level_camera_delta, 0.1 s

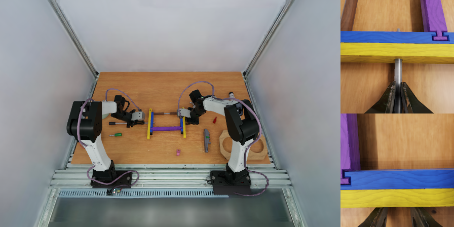R 104 842 435, -38 93 0, 1 1 100, 25. L -172 839 427, 71 71 2, 1 1 -100, 7. Camera 858, 0 86 51, 100 0 0

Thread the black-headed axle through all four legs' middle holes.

R500500500500500500499 L508500501500499500493
